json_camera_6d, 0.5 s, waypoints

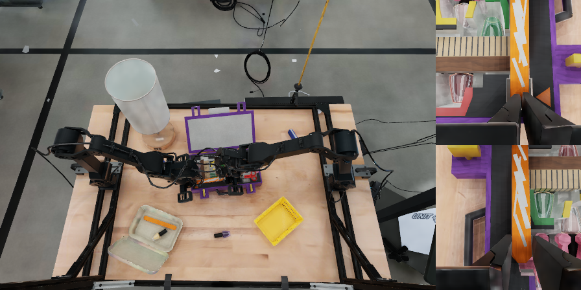R 27 127 1028, -41 42 81, -11 -91 41, 15. L -93 145 1036, 47 31 83, 10 91 -40, 0. Camera 1055, -1 -41 -91
{"right": {"position": [0.027, 0.127, 1.028], "rotation": [-0.906, -0.072, -0.416, -0.115, -0.906, 0.407], "gripper": 0.015}, "left": {"position": [-0.093, 0.145, 1.036], "rotation": [0.877, -0.275, -0.393, 0.103, 0.909, -0.404], "gripper": 0.000}}

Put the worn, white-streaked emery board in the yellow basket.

{"right": {"position": [0.043, 0.116, 0.985], "rotation": [-0.903, -0.075, -0.422, -0.114, -0.907, 0.405], "gripper": 0.000}, "left": {"position": [-0.093, 0.145, 1.036], "rotation": [0.878, -0.275, -0.392, 0.106, 0.910, -0.400], "gripper": 0.000}}
